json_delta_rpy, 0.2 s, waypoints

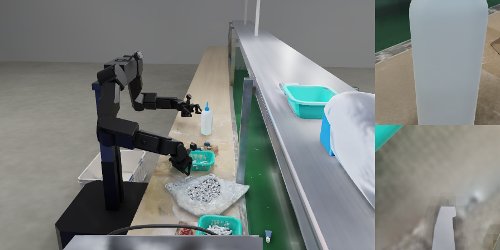R 409 -441 40, 26 30 -92, 75 -66 -1, 30. L 407 251 106, 72 -67 -14, -68 -73 1, 96. Camera 554 -1829 788, -9 93 -34, 100 10 0

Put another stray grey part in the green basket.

{"right": {"position": {"x": 10.1, "y": 6.2, "z": -17.8}, "rotation": {"roll": 0.1, "pitch": 0.0, "yaw": -0.3}, "grip": 0.31}, "left": {"position": {"x": 0.0, "y": -0.3, "z": -0.2}, "rotation": {"roll": -0.4, "pitch": -0.1, "yaw": 0.0}, "grip": 0.95}}
